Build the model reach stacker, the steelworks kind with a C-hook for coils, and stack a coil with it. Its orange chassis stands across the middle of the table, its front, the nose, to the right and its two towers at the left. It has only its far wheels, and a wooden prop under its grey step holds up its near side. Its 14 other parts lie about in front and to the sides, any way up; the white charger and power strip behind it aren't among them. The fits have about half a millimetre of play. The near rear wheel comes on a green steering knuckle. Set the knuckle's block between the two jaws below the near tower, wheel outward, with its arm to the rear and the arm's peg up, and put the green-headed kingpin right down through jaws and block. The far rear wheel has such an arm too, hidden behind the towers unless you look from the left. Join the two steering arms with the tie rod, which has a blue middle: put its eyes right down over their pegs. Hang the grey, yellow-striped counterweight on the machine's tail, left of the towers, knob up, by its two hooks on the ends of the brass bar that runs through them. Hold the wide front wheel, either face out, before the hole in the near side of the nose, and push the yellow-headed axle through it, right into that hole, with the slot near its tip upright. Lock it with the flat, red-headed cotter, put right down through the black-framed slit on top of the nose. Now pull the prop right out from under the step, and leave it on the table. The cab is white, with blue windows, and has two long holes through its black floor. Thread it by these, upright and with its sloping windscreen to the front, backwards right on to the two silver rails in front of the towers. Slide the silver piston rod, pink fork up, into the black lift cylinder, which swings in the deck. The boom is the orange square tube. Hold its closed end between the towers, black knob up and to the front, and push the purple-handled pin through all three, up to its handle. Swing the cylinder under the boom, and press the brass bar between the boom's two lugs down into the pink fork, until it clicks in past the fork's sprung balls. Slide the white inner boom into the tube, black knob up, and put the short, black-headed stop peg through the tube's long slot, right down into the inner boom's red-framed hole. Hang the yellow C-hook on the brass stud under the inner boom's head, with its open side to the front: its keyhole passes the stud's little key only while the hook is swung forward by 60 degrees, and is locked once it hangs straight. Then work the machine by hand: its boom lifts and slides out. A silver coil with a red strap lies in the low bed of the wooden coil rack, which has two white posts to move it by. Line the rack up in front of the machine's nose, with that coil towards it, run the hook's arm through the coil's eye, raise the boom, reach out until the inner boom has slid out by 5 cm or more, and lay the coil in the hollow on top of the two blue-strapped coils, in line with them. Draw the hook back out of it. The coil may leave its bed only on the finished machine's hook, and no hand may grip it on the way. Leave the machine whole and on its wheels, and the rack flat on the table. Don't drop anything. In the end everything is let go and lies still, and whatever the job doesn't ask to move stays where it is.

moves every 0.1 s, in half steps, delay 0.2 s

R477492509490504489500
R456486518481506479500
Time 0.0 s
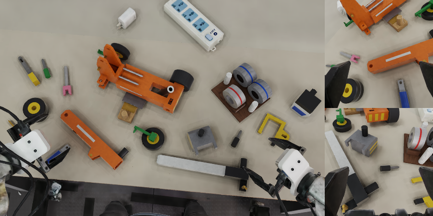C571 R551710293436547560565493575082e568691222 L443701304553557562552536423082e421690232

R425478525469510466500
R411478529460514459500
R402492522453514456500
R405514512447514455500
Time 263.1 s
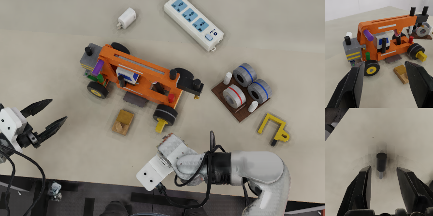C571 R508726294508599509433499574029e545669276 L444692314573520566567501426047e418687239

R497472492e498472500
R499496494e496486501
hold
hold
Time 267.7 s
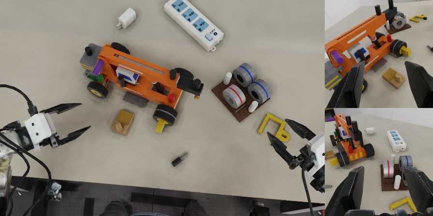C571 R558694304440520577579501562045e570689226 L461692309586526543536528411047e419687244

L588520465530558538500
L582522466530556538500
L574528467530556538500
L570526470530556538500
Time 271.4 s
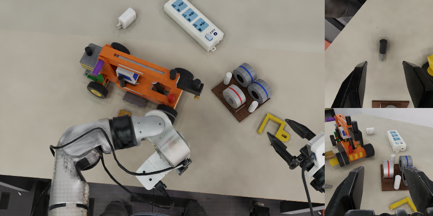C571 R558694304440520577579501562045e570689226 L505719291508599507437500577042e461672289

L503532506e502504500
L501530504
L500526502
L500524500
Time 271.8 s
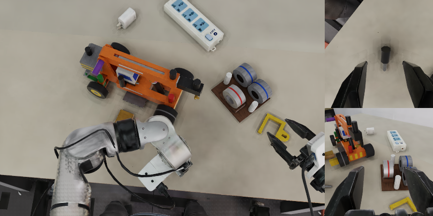C571 R558694304440520577579501562045e570689226 L506726292508599507437499578042e463675288

L500520500
L500520500
L500520500
L500516500
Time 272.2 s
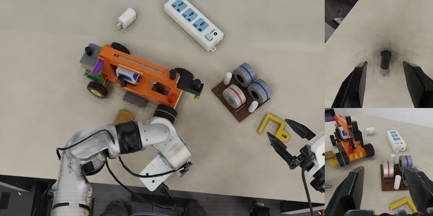C571 R558694304440520577579501562045e570689226 L506730292508599508437499577042e463677288

L500510498
L497506496
L499504496498500500460
L499504496500500500460
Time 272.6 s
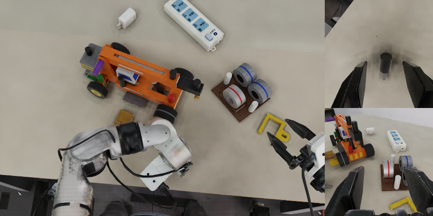C571 R558694304440520577579501562045e570689226 L506732292508599508436499577042e464678287

L499504496500500500473
L498502498500500500489
L497502496498500500489
L497502496498500500489
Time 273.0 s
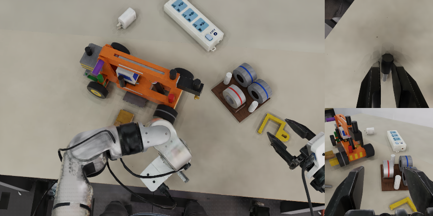C571 R558694304440520577579501562045e570689226 L506732292508599508437498577012e464678287

hold
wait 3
L500490498
L500476498
L503456492491490491490
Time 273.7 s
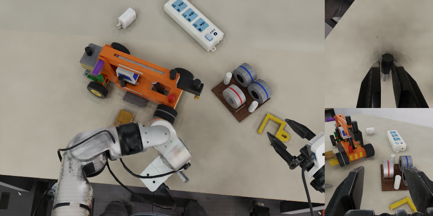C571 R558694304440520577579501562045e570689226 L506732292508599508436499577012e463678287

L507438489485480482490
L514430482476468471490
L521426477469464464490
L524428486464458459490
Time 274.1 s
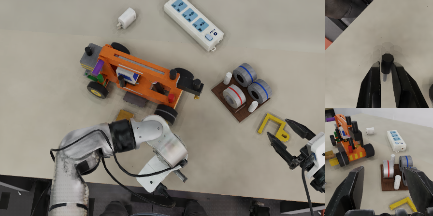C571 R558694304440520577579501562045e570689226 L505726290512599501431508572012e459676288

L526428498461454455490
L531428516461454453490
L532424528463454453490
L532424540463452453490
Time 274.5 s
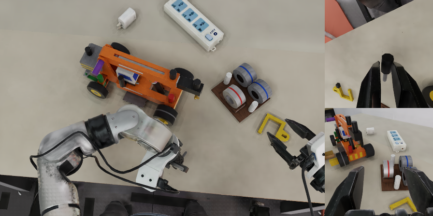C571 R558694304440520577579501562045e570689226 L507716288535593486420537546012e451675287

L529422544463452455490
L527422549463452455490
L527420549465452454490
L523422551465450454490
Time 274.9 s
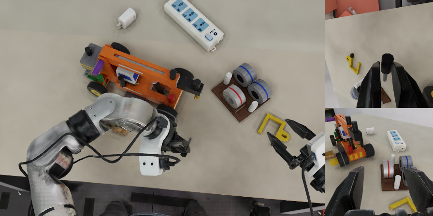C571 R558694304440520577579501562045e570689226 L512705294561576479424564511012e446676285

L520422554463450455490
L514424553465450454490
L508424553465448454490
L500428555465448456490
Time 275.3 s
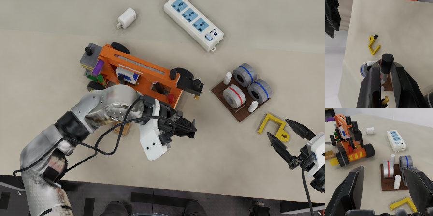C571 R558694304440520577579501562045e570689226 L515695302583554487444579474012e442678283

L494430555465448456490
L482432559468448458490
L474436558468448458490
L462442562468446460490e479516477
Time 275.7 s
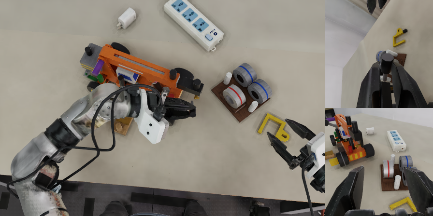C571 R558694304440520577579501562045e570689226 L514686311595532506477578442012e438680279

L456448561468446462490e480516477
L441452565469444464490
L431454566469444466490
L421462568469444466490
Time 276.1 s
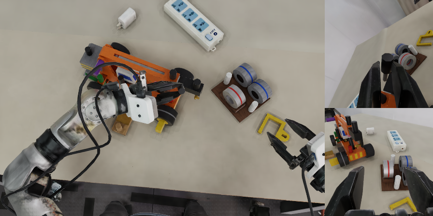C571 R558694304440520577579501562045e570689226 L508680322593515533516564425012e433683275

L417464566469444466490
L411468567467444468490
L408470566467444468490
L412480561467444470490
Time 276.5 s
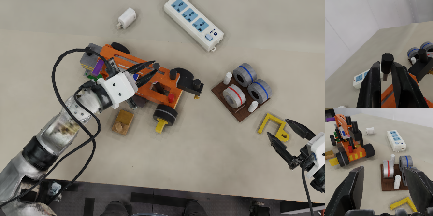C571 R558694304440520577579501562045e570689226 L494676334579509561553541425012e430684271

L413492559466442473490
L428510547467446479490
L446524534467452482490
L467534521476464487490e523524509
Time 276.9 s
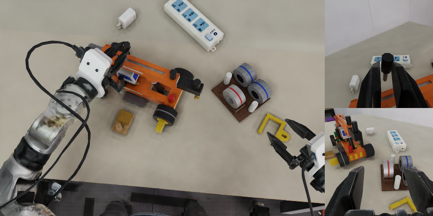C571 R558694304440520577579501562045e570689226 L479676344556514582581515443012e429684271

L478538513480472491490e523528505
L483524508492482497490
L487510508500490502490
L493496505
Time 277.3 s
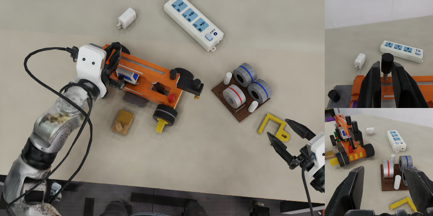C571 R558694304440520577579501562045e570689226 L474685347540525588591499459012e432688272

L497490505
L499486504
L497486505
L498486502
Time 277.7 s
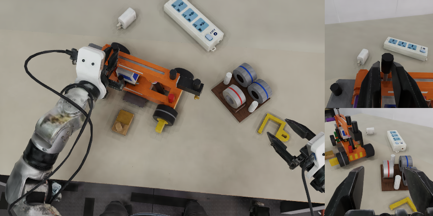C571 R558694304440520577579501562045e570689226 L473687348537527589592499462012e433689271

L498486502
L498488502
L500488502
L500490502
L500494500
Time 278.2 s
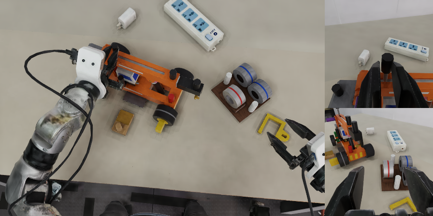C571 R558694304440520577579501562045e570689226 L473686348537526589593500462012e433689271

hold
hold
hold
hold
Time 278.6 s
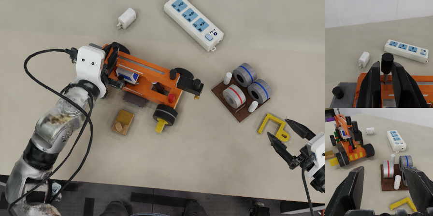C571 R558694304440520577579501562045e570689226 L473685348537525590593500462012e433689271

L498506500502500498490
L494510501506498497490
L496510501506498497490
hold
L504504499
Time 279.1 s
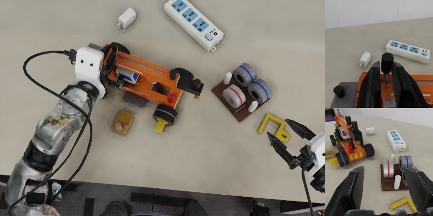C571 R558694304440520577579501562045e570689226 L472686348536523591593500463012e433690270

L504512499
L504516499
L502520500
L502522498
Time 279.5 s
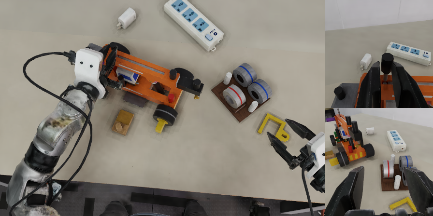C571 R558694304440520577579501562045e570689226 L472686348536521591593500464012e433691270

L502522498
L504514499
L502510500
L502508500
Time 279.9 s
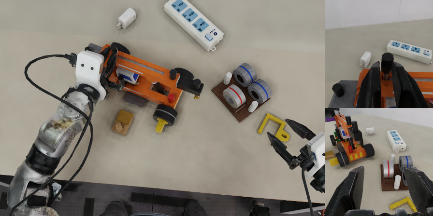C571 R558694304440520577579501562045e570689226 L472688348535521591593500464012e433692269

L504506499
L502508498
L502508498
L502506500
hold
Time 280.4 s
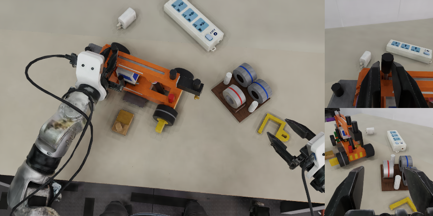C571 R558694304440520577579501562045e570689226 L472689348536521591593500464012e433692269

hold
hold
hold
L502504500
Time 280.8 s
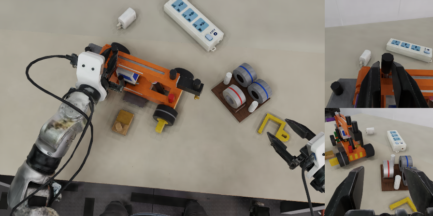C571 R558694304440520577579501562045e570689226 L472690348536522591593500463012e433692269

L502510500
L500514500498500502490
L500516500
L500516500
L500516500498498500490
L500512500
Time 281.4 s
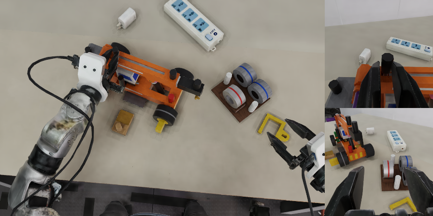C571 R558694304440520577579501562045e570689226 L473691348536522591593501463012e433692269

L498508500
L498504500
hold
hold
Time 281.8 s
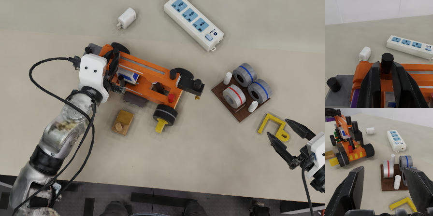C571 R558694304440520577579501562045e570689226 L473693348535523591593500464012e434693268

hold
R502506500493514497500 L500502500500500500514
R502512500487528496500 L500502500500500500512
R502518498479542495500 L495498491500500500509
R502518500477552495500 L493496481
R504524497475558493500 L486488470498502500500
R503530493475560493500 L479480465496502501500
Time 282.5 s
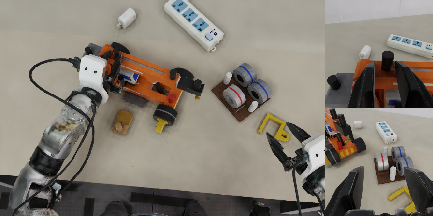C571 R559697304456529585589503546045e570688222 L472694348535523591593501464022e433693268

R504544487477560495500 L458474449489508506500
R506554483477562497500 L442470436483514508500
R505564481484564498495 L423482426473522512500
R505576477486562498495 L415490425467528513500
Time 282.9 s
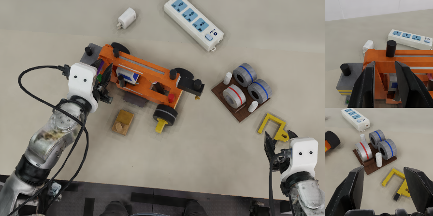C571 R561703303490542590600504509045e567692220 L466692341536529589592503462022e427690262

R504586473492564497491 L414496423477536505508
R508590471493564493493 L416492423492540497508
R505570477495550493494 L442488432520542483518
R504550485497536492500 L462476443545542473514
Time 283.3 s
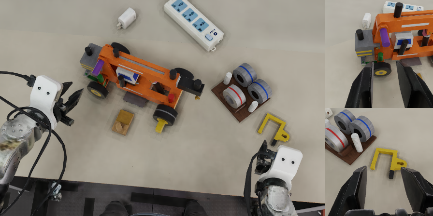C571 R562716298525550583595505469037e558702220 L451694326548548573584499445027e417679250

R499526492497516494500 L480478458545532473513
R493514495500506498500 L485490468532524485506
R492506499 L492492483515512494500
R492504499 L493498493506504497500
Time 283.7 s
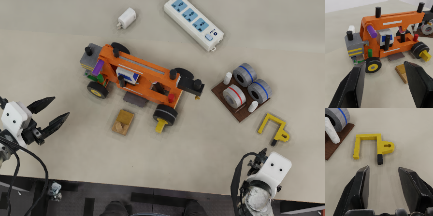C571 R563724296543550575586501449033e549707219 L445692316570525567569499428046e417685240

R490504499 L496498499
R488502500
R490502501
R494500501
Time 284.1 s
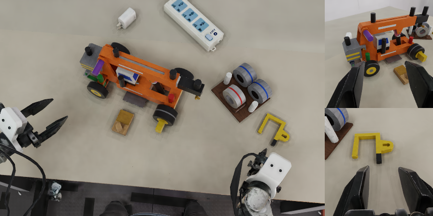C571 R563725296544550575586501449033e549707219 L444692314573520565567501425047e418686239

hold
hold
hold
hold
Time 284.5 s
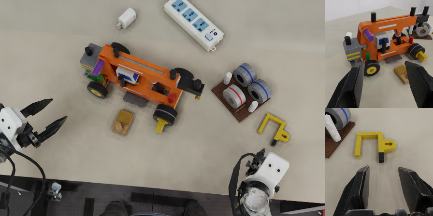C571 R562725296543550575586501450033e549707219 L444692314573520566567501426047e418686239

hold
R508514515
R516526528
R519530532
R518526528
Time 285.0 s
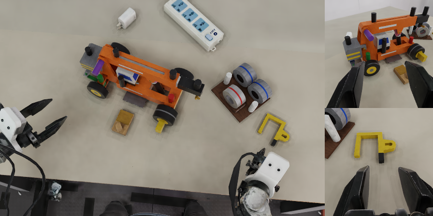C571 R563726297544550575586501449033e549707220 L444692314573520566567501426047e418686239

R513520522
R513516520
R510512517
R508510515
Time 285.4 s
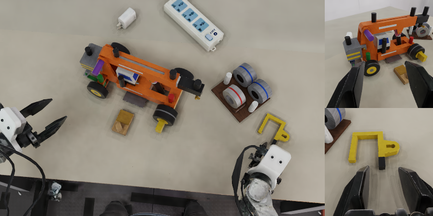C571 R565730301544550575586501449033e549708223 L444692314573520566567501426047e418686239

R508508515
R508506517
R508506517
R506504513
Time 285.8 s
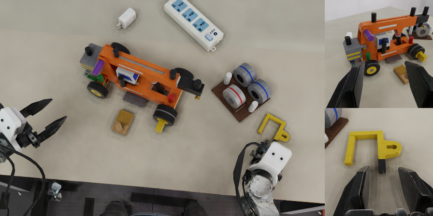C571 R567732303544551574586501449033e549708225 L444692314573520566567501426047e418686239

R503502508
R501500504
R501500504498500500467
R501502504498498500467
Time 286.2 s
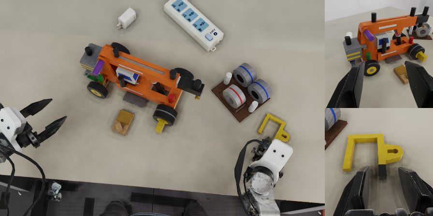C571 R568733305544550575586501449033e549708227 L444692314573520566567501426047e418686239

R500500502500498500481
R500500502500500500492
R502500500500500500492
R502500500500500500492
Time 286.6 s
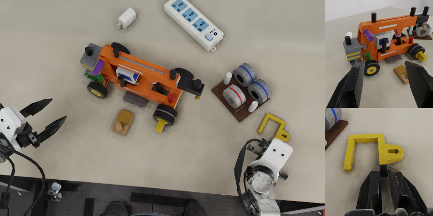C571 R568733305543550575586501450008e550708227 L444692314573520566567501426047e418686239

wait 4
R502486500 L529496502499500506500
R502472498 L555492506497502510500
R501454494498490486492 L590488507496504517500
R503440490498480472492 L606488509497506519500
R500440484494468456492 L618496505498502514500
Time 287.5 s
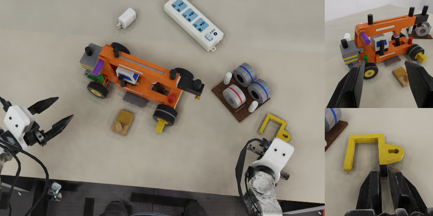C571 R568731305543550575587499451008e551707227 L450690315572523565567504425047e418685240

R492446483491460449492 L619506501499500508500
R482456490492454447492 L618524493504494499500
R473464498492454447492 L616538490507490491500
R466472505495454450492 L611552484514486482500
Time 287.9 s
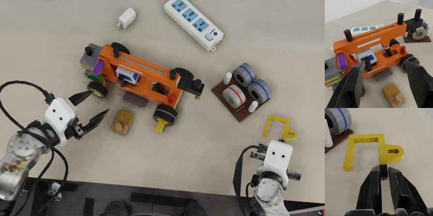C571 R569721302540543581591473469008e559701223 L469688317570528565565510425047e419685246

R461474508495452450492 L607558483521484479500
R459478510493452451492 L606560477529482474500
R457478510493450451492 L605560473532482471500
R457474512495448448492 L597554472533486473500
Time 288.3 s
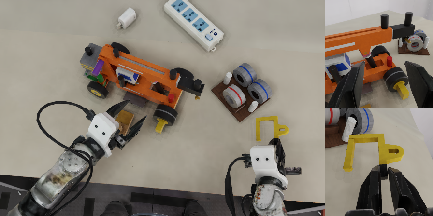C571 R564717302528538588583445497008e567693222 L488697315566514574574505433047e428699247

R455476512495448448492 L592548469531490475500
R452476515494448446492 L578536469525494480500e586532480
R453478513492448447492 L568526470522496483500e575522489
R455480510492448447492 L547508475515500492500
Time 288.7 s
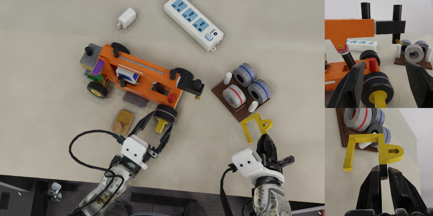C571 R557713304510537592559423524008e572684225 L501708313556492583583502444047e444711241

R459480510492448447492 L533498479510506497500
R455480510492446447492 L526486482506508497500
R457482508492448445492 L526486484504508497500
R457484508492448445492 L526486486504508497500
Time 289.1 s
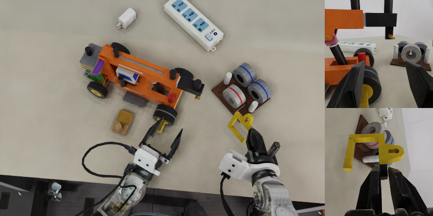C571 R549709307492542591521412542008e575676231 L505712312552484584585502448047e452713240

R461482508492448445492 L526486486504508497500
R461482510492448445492 L521488489504506497500
R465484511492448445492 L513492492
R458490516490450445492 L506494497
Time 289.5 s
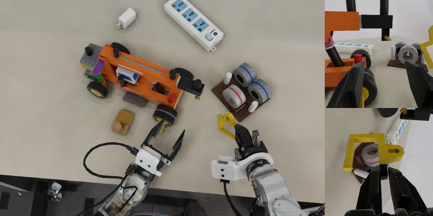C571 R541706308478552583477415547008e575670236 L507711311553483583584502446047e452713240

R452496521488452443492 L502496500
R450502531488460447492
R457508538489470451492
R468512543491482463492
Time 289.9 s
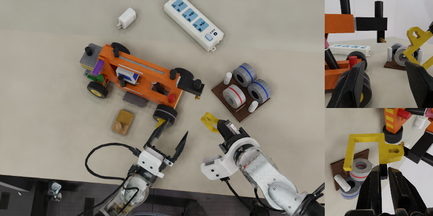C571 R530703311471565570438431538008e574669245 L508710310554482582584502445047e452713240

R479510548494490473492
R496504541498498484492
R509496533501502492492
R511490521
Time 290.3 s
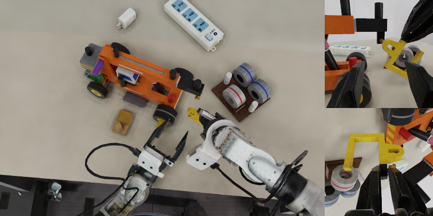C571 R522706317476575562420448531008e568672257 L508710310554482582584502445047e452713240

R504486516
R500484512506502501492
R500484512506502501492
R500482512506500501492
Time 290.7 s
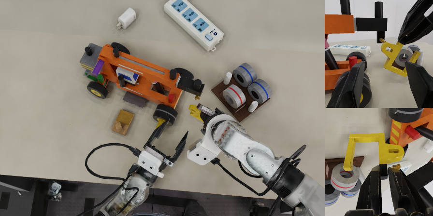C571 R524708319478577561419451533008e567672259 L508710310554482582584502445047e452713240

R500484512
R499486510
R499488508
R499492504
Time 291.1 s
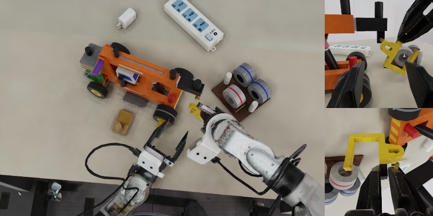C571 R524707320479576561419451532008e567671260 L508710310554482582584502445047e452713240

R498496502
hold
hold
hold
